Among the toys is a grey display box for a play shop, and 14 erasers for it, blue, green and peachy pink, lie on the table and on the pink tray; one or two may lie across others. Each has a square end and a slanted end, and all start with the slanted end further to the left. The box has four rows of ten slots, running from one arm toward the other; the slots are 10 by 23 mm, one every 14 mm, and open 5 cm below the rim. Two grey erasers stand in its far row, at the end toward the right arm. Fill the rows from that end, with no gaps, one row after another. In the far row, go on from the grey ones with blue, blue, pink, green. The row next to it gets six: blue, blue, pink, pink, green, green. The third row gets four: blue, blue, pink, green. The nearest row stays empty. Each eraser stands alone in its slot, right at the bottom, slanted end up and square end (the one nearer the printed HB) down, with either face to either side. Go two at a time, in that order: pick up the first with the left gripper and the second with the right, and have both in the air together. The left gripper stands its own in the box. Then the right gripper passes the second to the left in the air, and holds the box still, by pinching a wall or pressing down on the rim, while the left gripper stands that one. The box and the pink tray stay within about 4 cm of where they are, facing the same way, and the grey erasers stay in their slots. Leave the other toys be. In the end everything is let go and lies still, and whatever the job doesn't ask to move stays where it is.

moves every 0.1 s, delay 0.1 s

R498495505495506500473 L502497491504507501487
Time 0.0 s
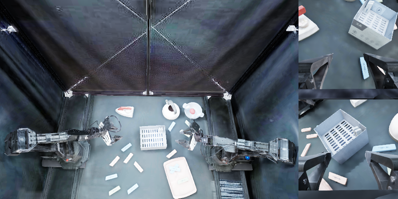C564 R544778322421555527451468419062 L455787331572565524451523584061

R497492510490511501473 L504494482507514502488
R494492513487514500482 L506492475509519503481
R493494513486515499494 L506492473510520503487
R493498512486515497500 L508492475510520503490
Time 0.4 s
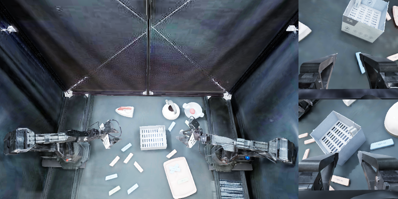C564 R544778325425560530440460430034 L456787325573566517464515592041

R493499512486515497500 L510492476510520503500
R493500512487515496500 L510493478510520503500
R493500512487515496500 L510494479510519503500
R493501512487515497500 L510494479510519503500
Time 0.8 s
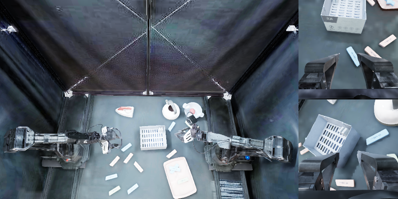C564 R542780329435569531426453451032 L457787316572569507488502599035

R493500512487516497500 L510495479510519504500
R493500512487516497500 L510495479510519504500
R493499511488516497500 L511495479510519504500
R493499512488517497500 L511495479511519503500
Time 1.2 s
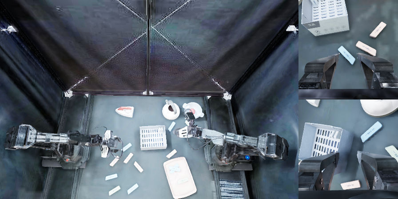C564 R541782332446578531416452475032 L458788309567574499512490599035

R493499512488517497500 L509495479510519503500
R493500512489516498500 L510495478510520503500
R493500511489516498500 L510496479510519503500
R493499511489517498500 L511495479510519502500
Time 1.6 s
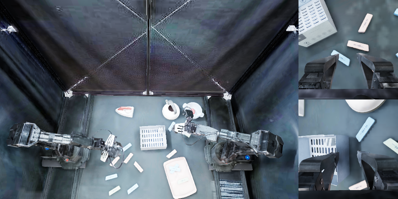C564 R540785336456586528411454501032 L459789302561579494537479591035

R493499511489517497500 L510495479510519502500
R493499511489517497500 L510495479510519502500
R494500510489517497500 L510495479510519502500
R495501509489517497500 L510495479510519501500
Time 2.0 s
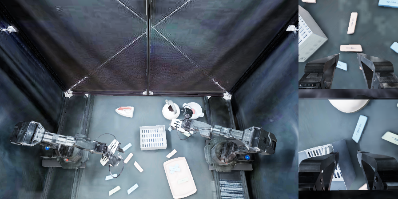C564 R539787339467592523412462527032 L461790295554583490559471576035

R494501509490516497500 L510495479510518501500
R494502509490516497500 L509496478510518501500
R494503509491515497500 L509495478511519501500
R494513509492512494500 L510495478511519501500
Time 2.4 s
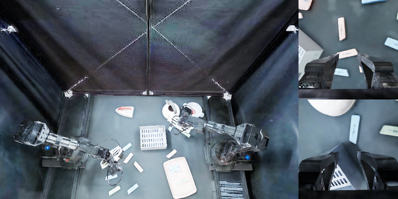C564 R538790341477596515418472549032 L462791288548587489576465555035

R495522510492510492500 L510495478510518500500
R496527507492509491500 L510495478510518500500
R496528506492508491500 L510495477511518500500
R496515504495505495500 L510494477511518500500
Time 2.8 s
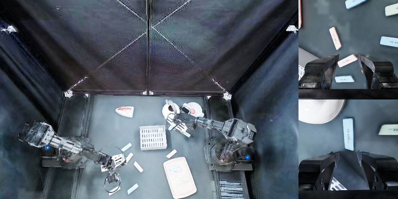C564 R538801343490599507422488562032 L463792281543590491587462530035

R496502503 L509495477511519500500
R496494503 L510494477511518499500
R496493503 L510494477511518499500
R496492503 L509495476511518499500
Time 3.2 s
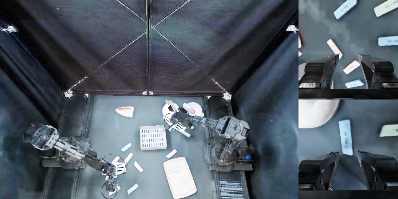C564 R538805344495600503423494564032 L465793274539592495592461503035

R496492502 L510494476511518499500
R496493502 L510495476511518499500
R498494502 L510494476511517498500
R498495501 L509494476511517498504
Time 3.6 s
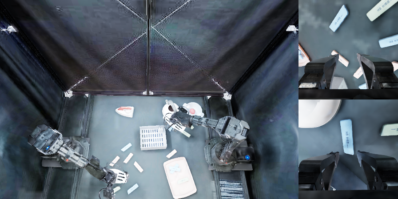C564 R537804344494600503424493564032 L466795267537593501590465475035

R499497501 L509494475511517498500
L509494475511517498500
L510494476512517497500
L509495476512517497500
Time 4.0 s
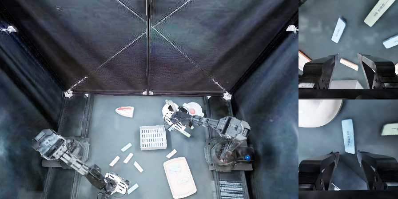C564 R537803344493600504424492564032 L468796260537593507582471451038

L509495476512517497500
L509499477512515498500
L508500479511513498500
L507500484508510498500
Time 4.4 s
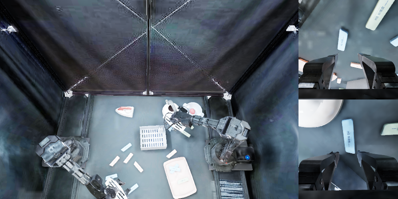C564 R537803344493600504424492564032 L469799253539591515570481431038

L506500488506507499500
L506499491505505499500
L506498493504504499500
L505498492503504498500
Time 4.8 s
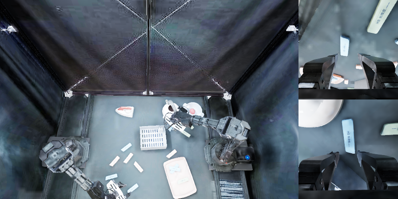C564 R537803344493600504424492564032 L470802251540590520563490423038

L505497491503504498500
L505497492503503498500
L505496492502503499500
L504493493
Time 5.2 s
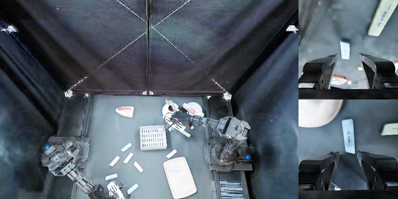C564 R537803344493600504424492564032 L470805250540589524559495420038

L505491494
L504490495
L504490495499500497500
L504490495499500497500
L503491495
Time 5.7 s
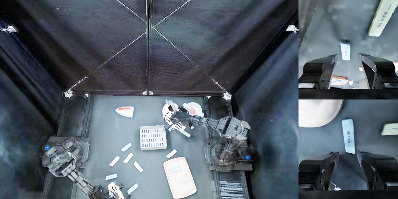C564 R537803344493600504424492564032 L470805249540588524558496418038

L503492496
L502493497
L502493498
L502495498
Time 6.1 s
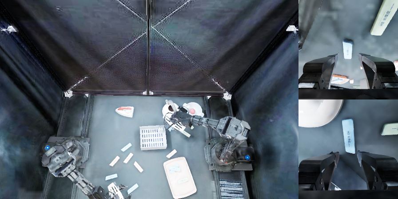C564 R537803344493600504424492564032 L471804248541588524558495419038

L501497499
hold
hold
hold
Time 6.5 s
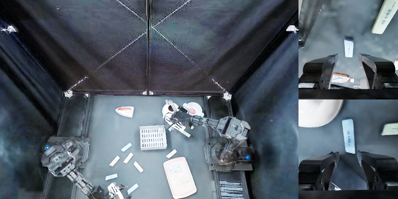C564 R537803344493600504424492564032 L471803248542588523558494419038

hold
R500506500499500499500
R499510500499500498500
R498515500498500496500
R499517500498500496500
R501519499497500495500
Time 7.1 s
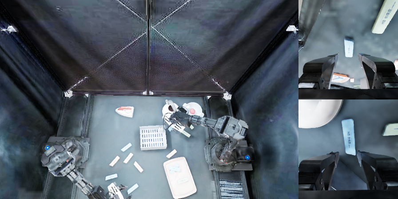C564 R537806344495600502424495565032 L471803248542588523558494419038

R502520497497500495500
R502516497498500496500
R502512498498500497500
R500508498
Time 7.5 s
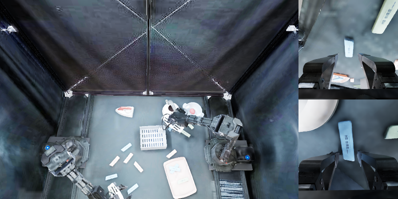C564 R537811344500600500424500565032 L471803248542588523558494419038

R500505499
R501504498499500499468
R501504499500500499468
R501504499500500498480
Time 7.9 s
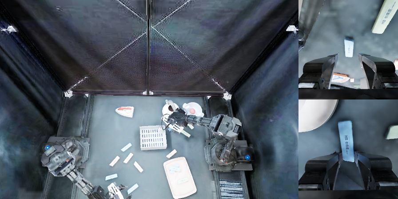C564 R537812344500600499424500565021 L471803248542588523558494419038

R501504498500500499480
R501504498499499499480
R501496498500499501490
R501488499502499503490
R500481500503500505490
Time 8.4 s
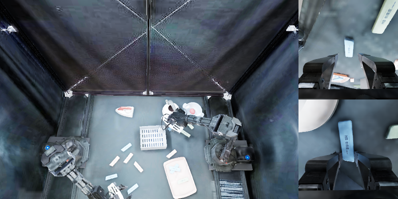C564 R537811344500600500424500566021 L471803248542588523558494419038

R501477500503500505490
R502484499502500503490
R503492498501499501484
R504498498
